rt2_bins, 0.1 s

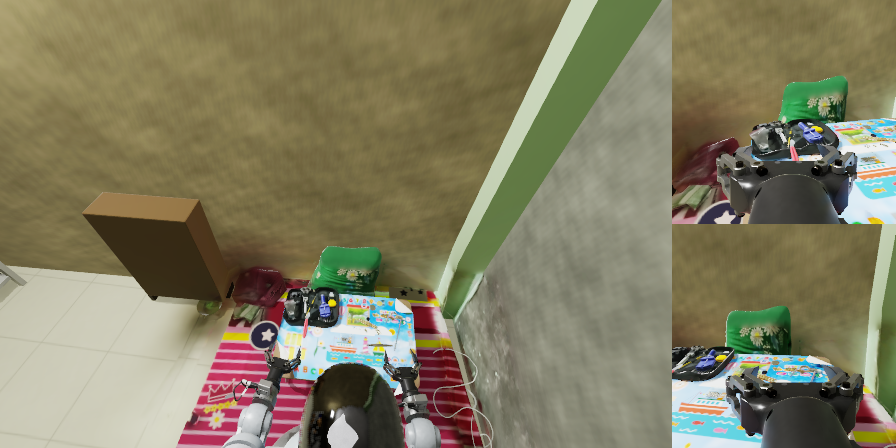R 427 -203 138, 96 15 -23, 15 -99 -3, 97. L 417 223 124, 95 -12 -27, -13 -99 -2, 97. Camera -43 26 1274, 70 4 -71, 9 -100 3

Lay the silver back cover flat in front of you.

0 133 130 125 119 132 138 106 128 128 128 128 128 128 0
